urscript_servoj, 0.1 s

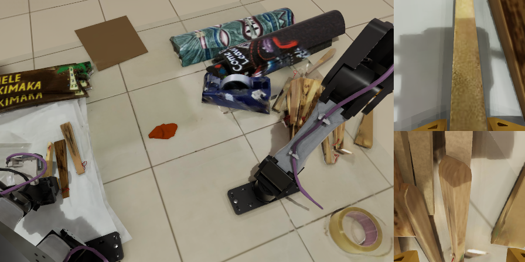R joints -68 112 101 -79 -1 -34, 140 -594 136, 1 0 -100, -56 -83 -1, 47. L joints 32 64 15 -9 24 34, 227 315 14, 62 -9 -78, -15 -99 0, 19. Camera -133 -8 697, 48 -16 -86, -34 -94 -1
servoj([-1.1907, 1.9533, 1.7687, -1.3803, -0.0090, -0.5979]) # right
rq_move(125) # right
servoj([0.5661, 1.1218, 0.2552, -0.1580, 0.4267, 0.5996]) # left
rq_move(203) # left

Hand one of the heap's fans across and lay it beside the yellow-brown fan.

rq_move(123) # right
servoj([0.5642, 1.1246, 0.2611, -0.1689, 0.4237, 0.5987]) # left
rq_move(255) # left
